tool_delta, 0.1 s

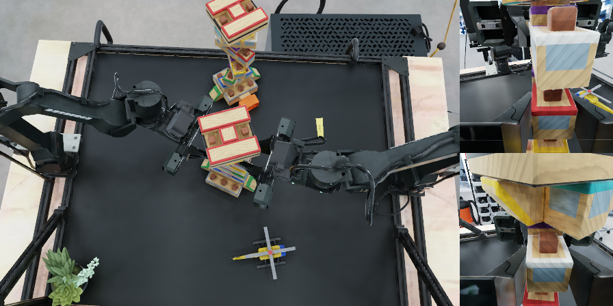R 20 719 210, -93 14 34, 34 0 94, 31. L -28 766 230, 89 14 -43, -44 0 -90, 31. Camera 959, 0 96 28, 100 0 0

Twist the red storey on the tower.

R500504500520500496469 L500500500500500500469
